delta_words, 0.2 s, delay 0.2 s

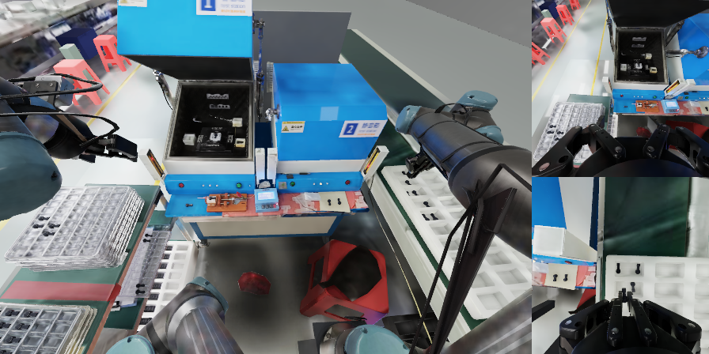R 583 576 512, 0 100 0, 99 0 10, 13. L -339 327 328, -4 87 49, 100 1 6, 88. Camera 750, 1 76 65, 100 -2 0

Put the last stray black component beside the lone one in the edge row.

R down 48 away 1 tipaway 0 close 13
